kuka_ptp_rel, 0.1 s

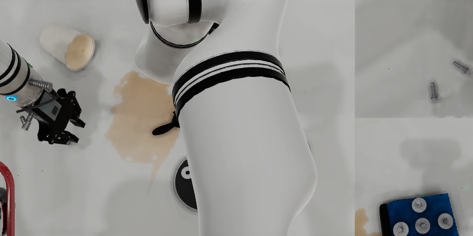R joints 98 101 -36 65 128 -21 -95, 395 -153 52, 21 -9 -97, -41 -91 0, 3. L joints -71 -93 160 60 -92 -53 -120, 359 94 64, 3 -15 -99, 94 -33 8, 20. Camera -16 -213 871, 43 15 -89, 3 -99 -15

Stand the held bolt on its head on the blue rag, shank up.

R: PTP_REL {A1 -0.21, A2 0.24, A3 -0.02, A4 -0.28, A5 -0.02, A6 -0.01, A7 -0.01}
R: GRIP(0.0)
L: PTP_REL {A1 -1.05, A2 -1.54, A3 0.36, A4 -2.30, A5 -0.13, A6 -1.20, A7 -1.65}
L: GRIP(20.0)
